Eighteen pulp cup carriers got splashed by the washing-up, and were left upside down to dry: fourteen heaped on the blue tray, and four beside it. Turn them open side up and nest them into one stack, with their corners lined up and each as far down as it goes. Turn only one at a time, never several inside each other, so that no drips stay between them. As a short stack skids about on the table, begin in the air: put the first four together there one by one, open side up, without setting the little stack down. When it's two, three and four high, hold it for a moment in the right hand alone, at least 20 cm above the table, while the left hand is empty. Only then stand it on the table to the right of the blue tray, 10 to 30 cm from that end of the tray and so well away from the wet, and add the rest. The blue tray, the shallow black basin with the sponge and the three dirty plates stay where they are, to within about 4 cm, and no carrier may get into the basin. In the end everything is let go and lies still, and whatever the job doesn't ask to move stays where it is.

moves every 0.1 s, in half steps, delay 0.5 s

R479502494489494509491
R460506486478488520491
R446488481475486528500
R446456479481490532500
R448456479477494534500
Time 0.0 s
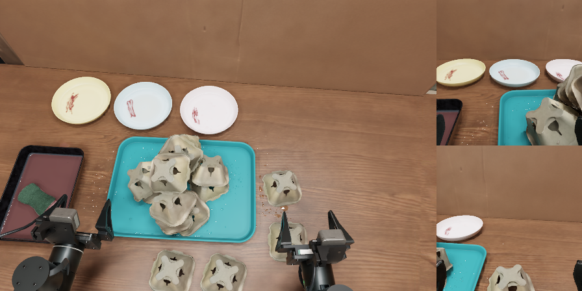C562 R549663292494507600600500506094 L433667304511511599599500489095

R450464481475498534500
R450466481471502533500
R450468483469504533500
R448468483469508531500
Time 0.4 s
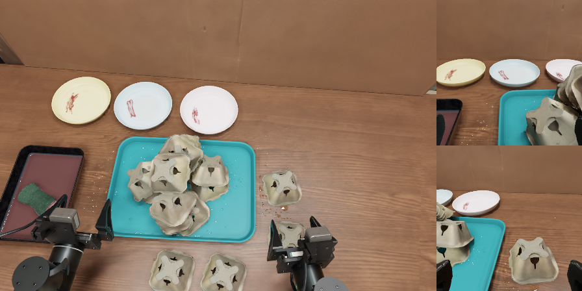C562 R540669289481527595598510517086 L433667304511511599599500489095

R444468483467510529500
R438472484464510527500
R436472486464512525500
R430478484462512522500
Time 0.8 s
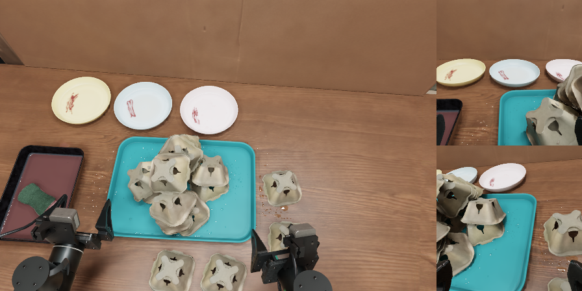C562 R529669283471545584595525520086 L433667304511511599599500489095

R424482483462514520500
R418488482461514514500
R416492480463514511500
R437484488475514512500
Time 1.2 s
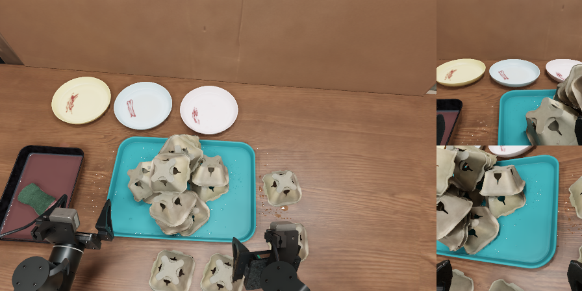C562 R518670278467563570593535513086 L433667304511511599599500489095

R434490486477514508500
R426492483474512504500
R428496485476510504500
R428500483478510500500
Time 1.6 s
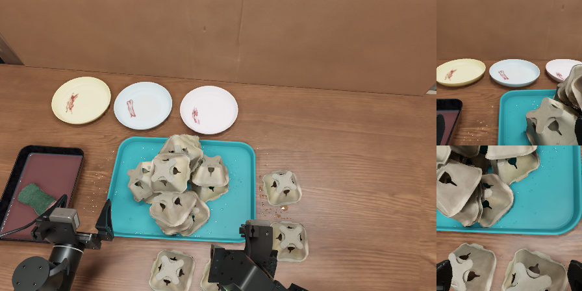C562 R507673274471580553594534501086 L433667304511511599599500489095

R422504479477512494500
R420504481482510496500
R420508481483512492500
R424508481487512489500
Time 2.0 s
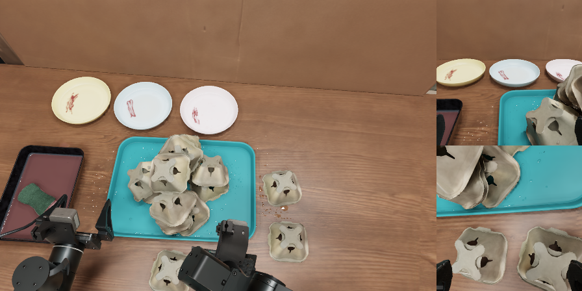C562 R498676271477588541595529491086 L433667304511511599599500489095

R420510483489512489500
R441504487493510495500
R453504494498508498500
R462506498502506500500
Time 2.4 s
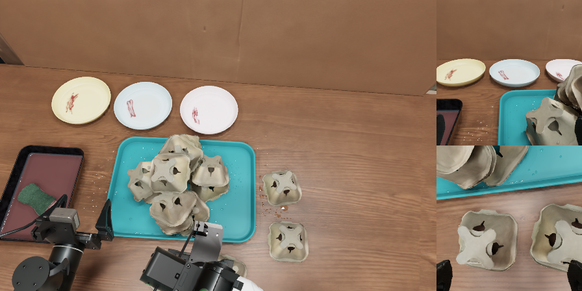C562 R488680267488595529597517484086 L433667304511511599599500489095

R464512499502506498500
R468510501
R470504503504504500500
R470500505
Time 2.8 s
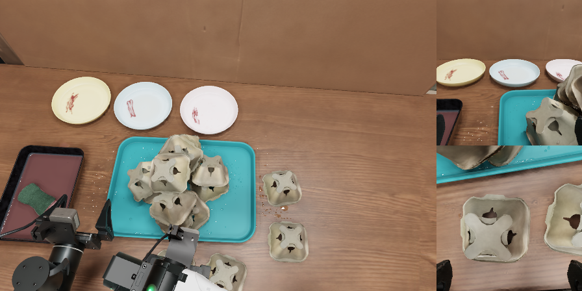C562 R480683265498597524598507480086 L433667304511511599599500489095

R470500505504502500500
R472500505
R472500505504502500500
R476496504
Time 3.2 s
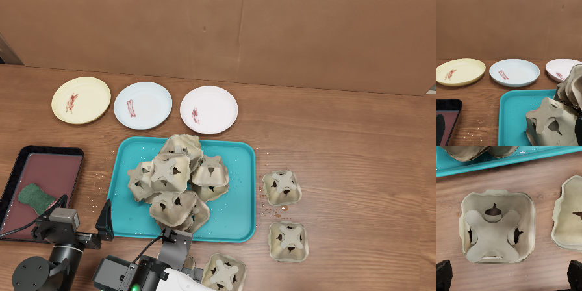C562 R477688264503597522597502478086 L433667304511511599599500489095

R478492504506500501500
R480488504506500503500
R480486504506500503500
R480486506506500503500
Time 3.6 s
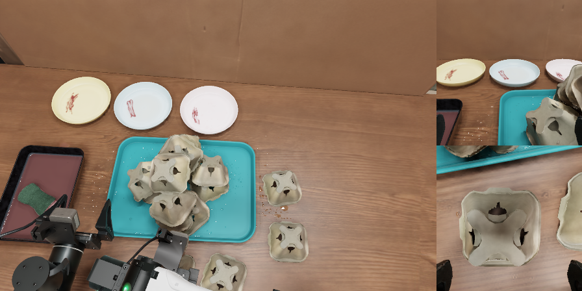C562 R475690264505598521597500477086 L433667304511511599599500489095

R480488506506500503500
R486490505506500503500
R494496505
R496496504
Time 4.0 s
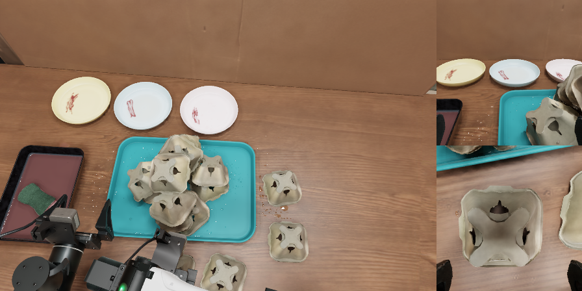C562 R475690264506598521597499477086 L433667304511511599599500489095

R496498502
hold
hold
hold
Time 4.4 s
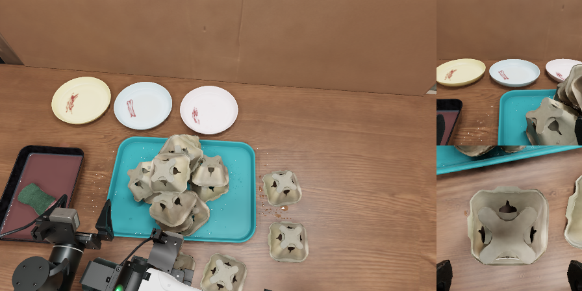C562 R473689264505597523597501477086 L433667304511511599599500489095

R502530504500500504500 L508496497489496491460
R503560508501500508500 L516492495476494482460
R516562502 L510480495482492484465
R530560503495500492500 L504460498486484477483
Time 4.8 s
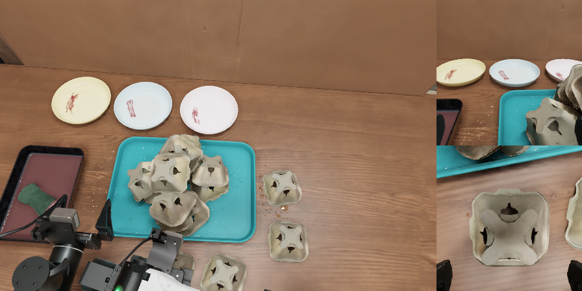C562 R473689264505597524597501477086 L433667304511511599599500489095

R523554508 L506464495477482474492
R523550508 L512464495471482469500
R527546508495500492500 L510458497473478466500
R525532506497500494500 L512458497473476464500
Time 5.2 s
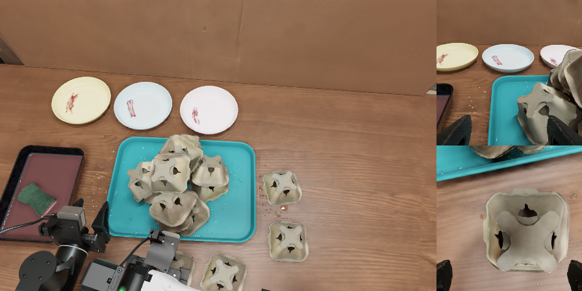C562 R470694265499597526597507477086 L436669302513523597599495488046

R522522502497498494500 L514460497472476462500
R522516502497498494500 L514460499472476462500
R522516502495498494500 L518460500474478460500
R522516502495498494500 L524460500472480460500
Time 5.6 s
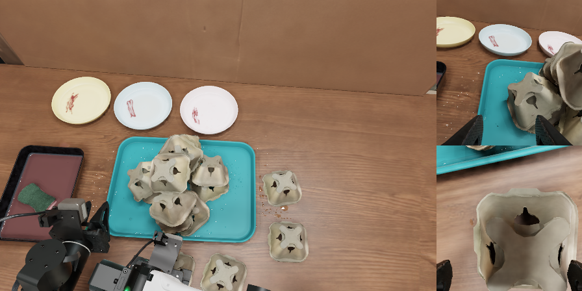C562 R471700266499597526597508476086 L439668300511540591598483495039

R522516502497498494500 L528462497472482460500
R516510501498498496460 L534464497470484461500
R508506499498498498460 L538466494470486459500
R492488503501500506460 L540466494470486459500
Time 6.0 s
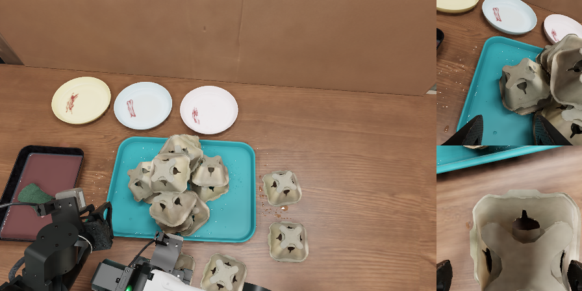C562 R471701266499597526597508476086 L442665299509557581595470510039

R481474508501500510460 L540468494468486459500
R480446506501500510460 L540468496470486461500
R482416506501500510460 L536468497470486461500
R478412506503500514490 L528472497479488468500
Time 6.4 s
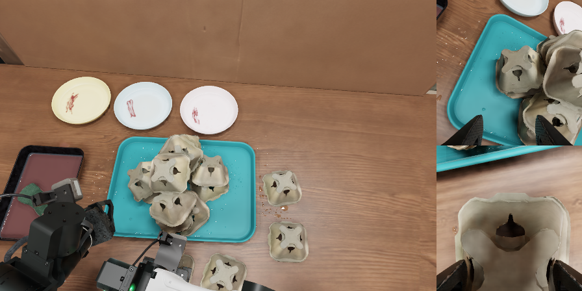C562 R473703266501597526597505477063 L445662297511571569588461526039

R473404511511502531490 L530470497477490468500
R481404510518506541490 L532474495471490467500
R497408512520508546490 L536466497468488463500
R513418515522512546490 L538468494468486461500
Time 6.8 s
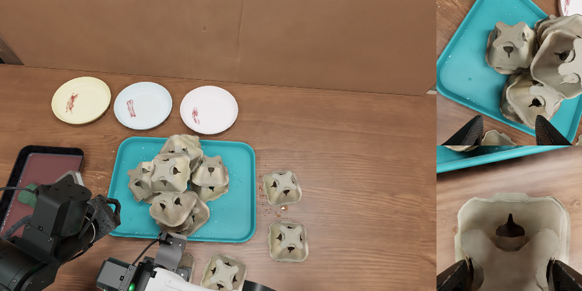C562 R474700266504597525597502477063 L450659295519581555579455540039

R526428520524514544490 L539468492466486461500
R530432523524516544490 L539468492466486461500
R533434527524516544490 L540466494466486461500
R535436529524516544490 L539466492464486461500
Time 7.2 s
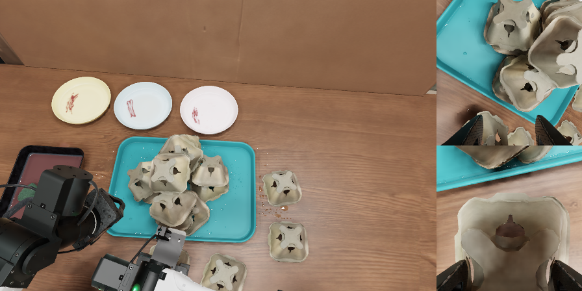C562 R471688268486594531595521478063 L453658295526587541571454554039

R537440529524516544490 L539466492464488461500
R539442529524516544490 L542466494464488461500
R541444528522514544490 L542466494464486461500
R541444528522514542490 L542464494464486459500
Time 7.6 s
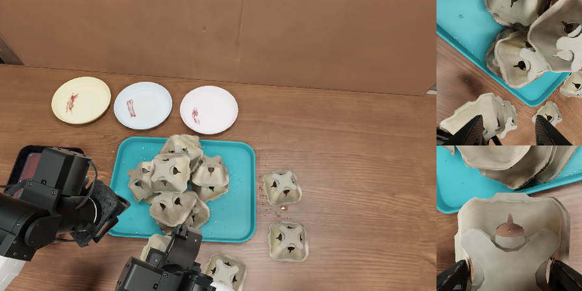C562 R474679271465583543585547478063 L457655293537589525559456568039

R539446527522512540490 L540464494464486459500
R536448523522510540490 L540464494464486459500
R536450523522508540490 L542464494464486461500
R536450521522506540490 L542462494462486461500
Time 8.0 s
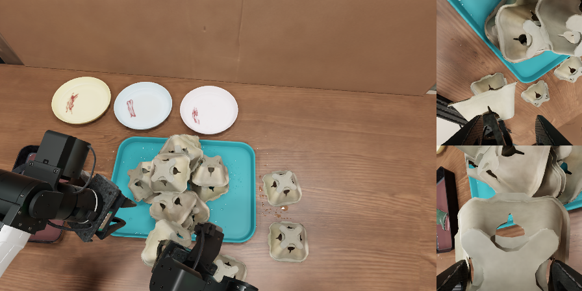C562 R479671276449565557568571480063 L462652292549587509548464580039

R521468508515502527490 L530466497473488470500
R516472504512500523490 L528468499475488472500
R514470505512498525490 L526468500477490472500
R519466506513500527490 L524472500475490474500
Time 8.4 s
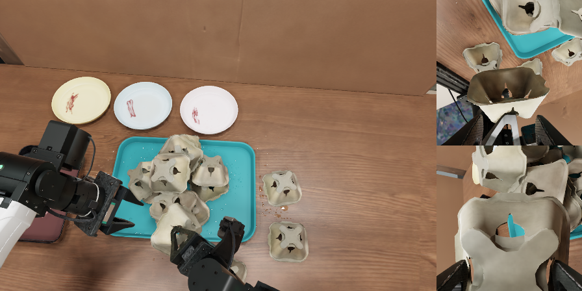C562 R485663281441542569546588485063 L466650291562578497537474589039

R510476501510498517490 L518474502482492480500
R504482498507496515490 L520478502486492481500
R504480500507496515490 L520482502488492483500
R506478499507496515490 L520486500486492483500
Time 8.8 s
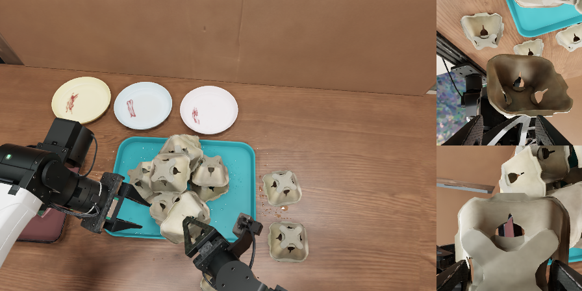C562 R489659285439526575531595492063 L470648289571569489530484594039

R506478499506496518490 L520492498487494485500
R506478497506496518490 L520496496485496485500
R506478497506496518490 L522496496485496485500
R502480496505496516490 L520498496487496487500
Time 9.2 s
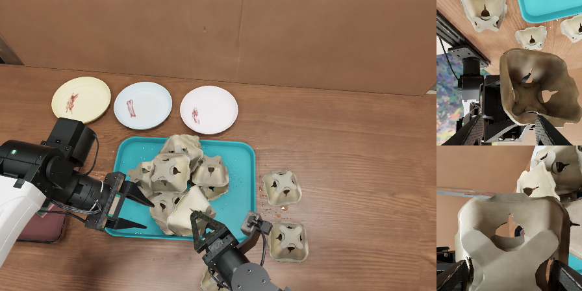C562 R491656287439516577522597497063 L472646289576563486526490596039

R499484494503496512490 L516496497489498489500
R497490494499494508490 L512496497491498493500
R497492494499496506490 L510496497493500493500
R495490492499494506490 L510496497495500492500
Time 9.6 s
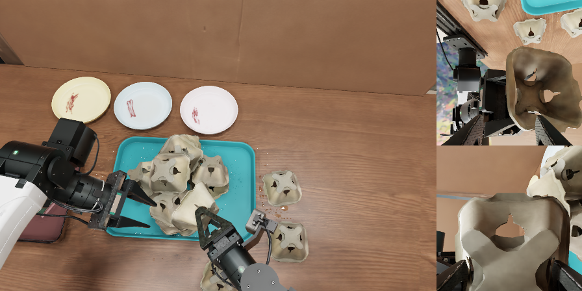C562 R492654288439509579516599501063 L473646289579559485523493597039

R495490492499494506490 L510496497495500492500
R495492492501496506490 L508498497495500494500
R498496496 L506498499
R498498498
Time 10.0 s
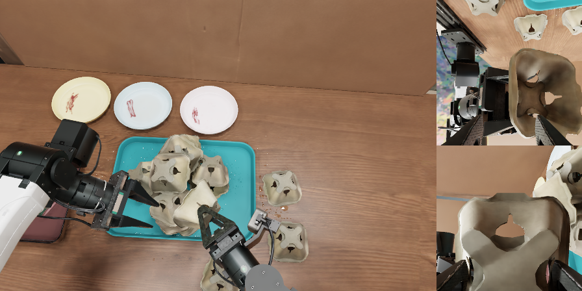C562 R493653289439507579514599502063 L474646289580558485522495597039

hold
hold
hold
hold
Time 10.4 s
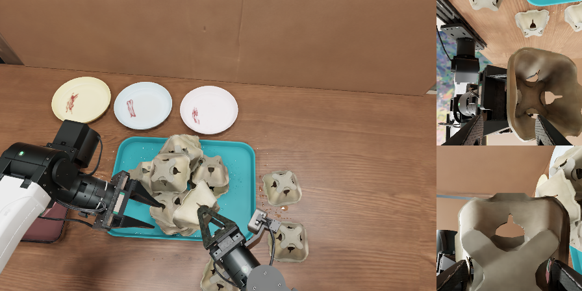C562 R493652288438506578511599502063 L475645289582555484522497598039

hold
hold
L522520496498496500500
L546540494496492498500
